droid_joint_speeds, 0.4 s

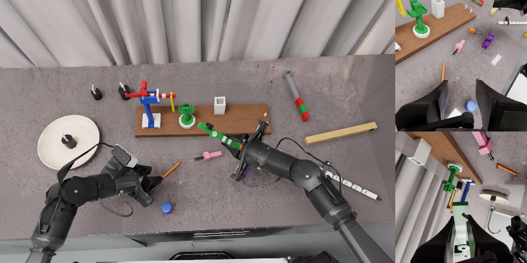R joints 23 68 -52 58 30 92, 306 -78 185, 59 66 -46, -81 50 -32, 16. L joints -9 60 -50 -42 57 48, 228 124 149, 36 -63 -69, -73 -65 21, 39. Camera 2 9 852, 45 -1 -89, -3 -100 0

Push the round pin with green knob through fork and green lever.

[0.00, 0.00, 0.00, 0.00, 0.00, 0.00, 1.00, 0.03, -0.19, 0.32, 0.26, -0.12, 0.28, 0.60]
